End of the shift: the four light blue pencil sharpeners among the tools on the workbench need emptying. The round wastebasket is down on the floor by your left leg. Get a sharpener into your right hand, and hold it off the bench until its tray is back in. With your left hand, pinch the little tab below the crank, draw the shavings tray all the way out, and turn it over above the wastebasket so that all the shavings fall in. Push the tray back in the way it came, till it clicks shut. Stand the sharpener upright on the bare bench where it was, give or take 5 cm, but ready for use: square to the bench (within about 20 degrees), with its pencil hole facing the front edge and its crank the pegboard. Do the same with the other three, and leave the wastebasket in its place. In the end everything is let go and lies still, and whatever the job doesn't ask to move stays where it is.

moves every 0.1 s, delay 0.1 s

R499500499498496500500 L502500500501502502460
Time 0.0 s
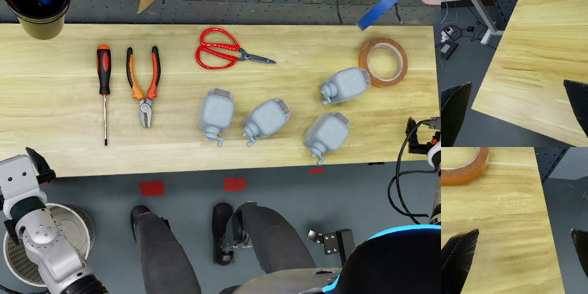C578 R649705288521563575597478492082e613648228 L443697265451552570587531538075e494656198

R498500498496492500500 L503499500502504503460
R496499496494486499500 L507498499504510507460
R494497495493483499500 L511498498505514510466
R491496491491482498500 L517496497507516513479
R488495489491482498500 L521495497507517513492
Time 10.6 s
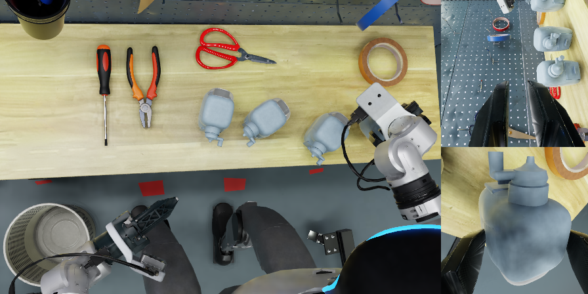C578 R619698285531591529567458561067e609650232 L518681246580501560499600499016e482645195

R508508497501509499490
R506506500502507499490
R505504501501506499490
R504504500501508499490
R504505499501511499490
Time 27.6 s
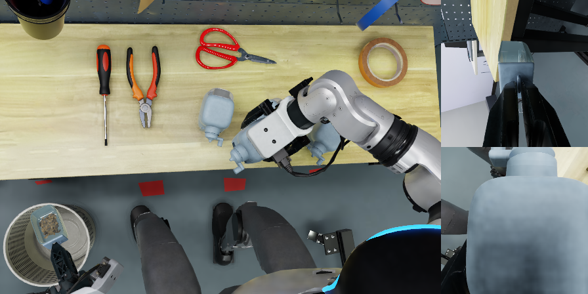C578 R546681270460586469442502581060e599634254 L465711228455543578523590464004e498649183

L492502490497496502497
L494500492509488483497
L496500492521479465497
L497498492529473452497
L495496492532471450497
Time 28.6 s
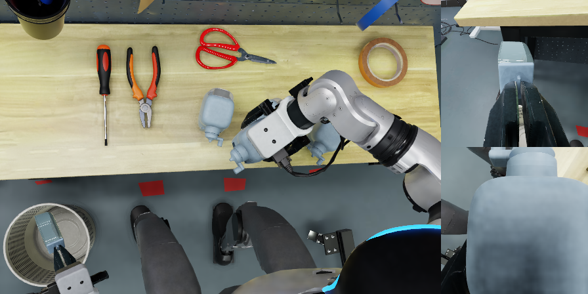C578 R546681269460586469442502581060e599634254 L463712226456546577586498551004e506656189

L492494500534470450497
L495497497533471449497
L496499496532471448497
L498499495532471448497
L498499494532471448497
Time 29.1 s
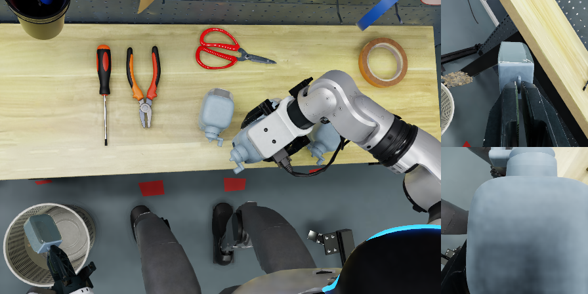C578 R546681269460586469442502581060e599634254 L461712226456543579532425558004e509654184

L497498494520481467497
L497499493508491484497
L498500493500497496497
L497501492
L496501492497499501497
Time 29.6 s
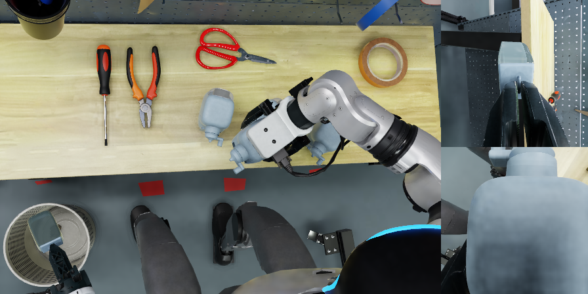C578 R546681269460586469442502581060e599634254 L461712226456541580499411545004e508654184

L497501492497500501497
L498501493
L498501495
L499501497
hold
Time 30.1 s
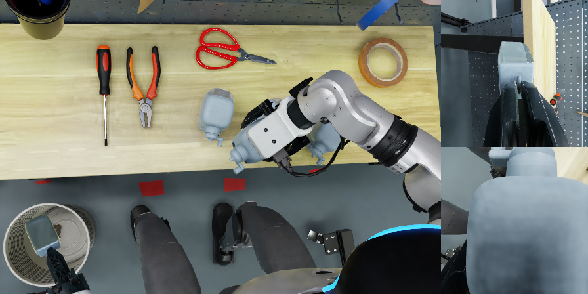C578 R546681269460586469442502581060e599634254 L460712224455542579499412547004e508653184

hold
hold
hold
L500500500488510518497
L500500500477520536497
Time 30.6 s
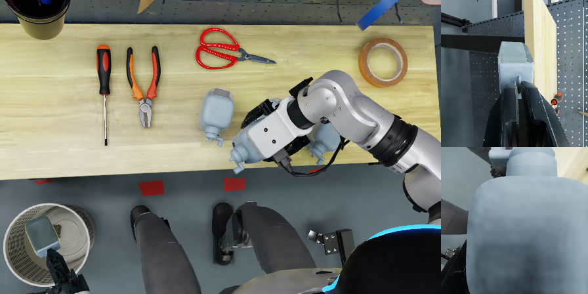C578 R546681269460586469442502581060e599634254 L460712224455544578512416554004e508654184

L501499502470527549497
L502499503468530551497
L503499504468530552497
L503499504467530552497
L503499504467531552497
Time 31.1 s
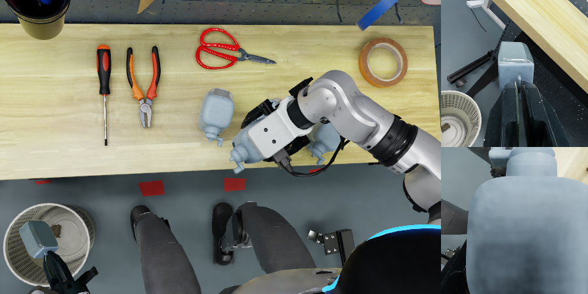C578 R546681269460586469442502581060e599634254 L460711224453545576575475561003e507655186

L504499503467531552497
L506500503468531551497
L510501502468531549497
L516503502468532546497
L515504503468532548497
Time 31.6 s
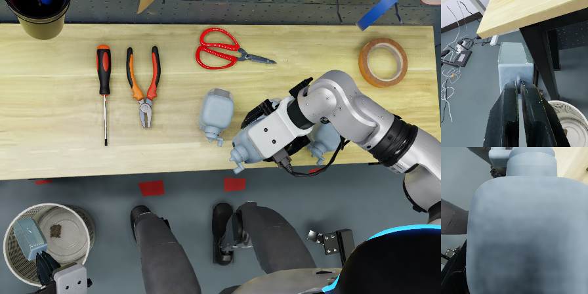C578 R546681269460586469442502581060e599634254 L460711224451546574573569505004e499653188

L508501508468532551497
L503499509468532553497
L512491512483528536497
L524486516496525517497
L532483518504523503497
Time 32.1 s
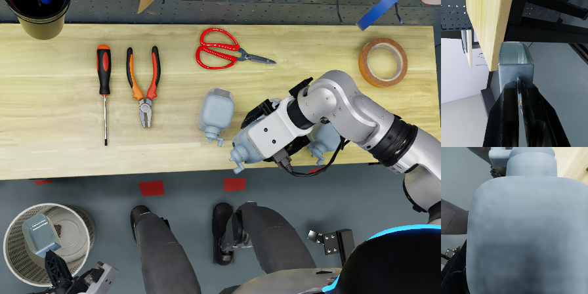C578 R546681269460586469442502581060e599634254 L467709227460543581520590462004e499648181

L534482520506522500497
L536482519507522499497
L537482519507523498497
L537482518506523498497
L537482517506522498497
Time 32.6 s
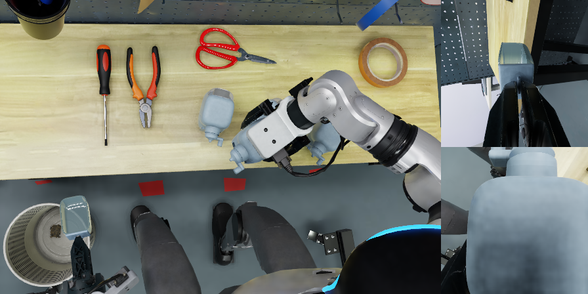C578 R546681269460586469442502581060e599634254 L480702233487537592509593464004e497644178

L537481517506522498497
L537481517506522498497
L537481517506522498497
L537481516506522498497
L536481515506522498497
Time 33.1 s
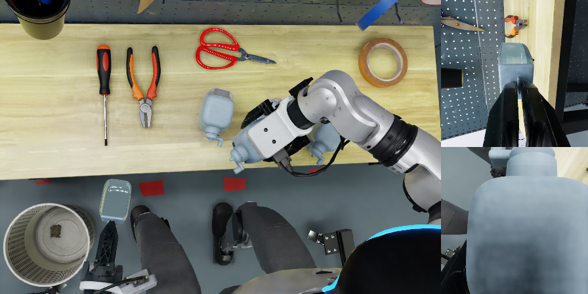C578 R546681269460586469442502581060e599634254 L495694240519529594499596471004e492640179

L536482514506522498497
L536482515506522498497
L537481516506522497497
L536481515505522497497
L536481514505522497497
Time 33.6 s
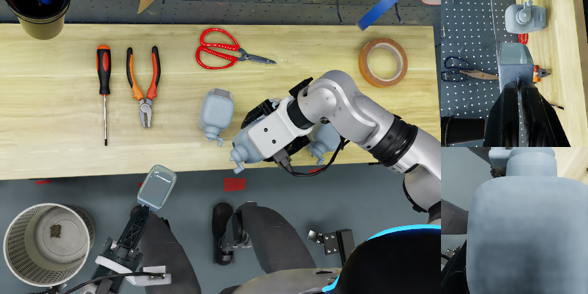C578 R546681269460586469442502581060e599634254 L509686245549522584492598479004e487639182

L536480514505522498497
L534481513505520498497
L525486509504514498497
L521492508502507497497
L518496509501503498497
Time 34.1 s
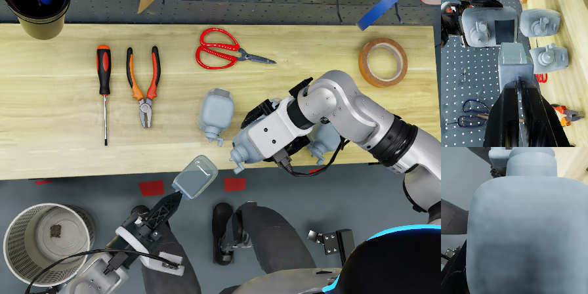C578 R546681269460586469442502581060e599634254 L521681249569518570488598487004e483640188

L518496511
L515496510
L511496508502499497497
L509495507502499497497
L509495506502499498497
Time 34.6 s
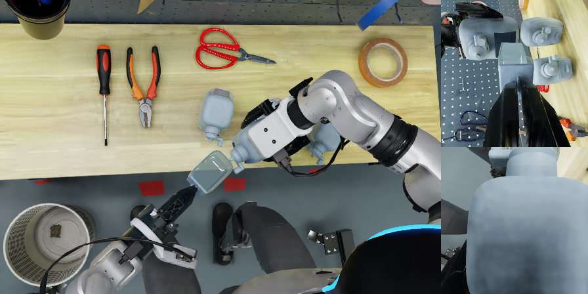C578 R546681269460586469442502581060e599634254 L526681252570518569488598486004e484643189

L510495506
L511494507502500498497
L512495507502500498497
L509495505502500497497
L506495504502500497497
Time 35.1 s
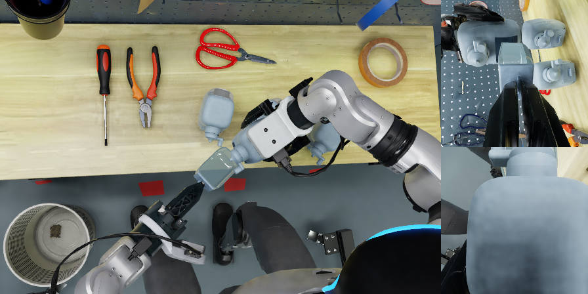C578 R546681269460586469442502581060e599634254 L529681253570518570488598487004e486644189

L504495503
L503495503
L503496503
L503495503
L503496502
L502497501
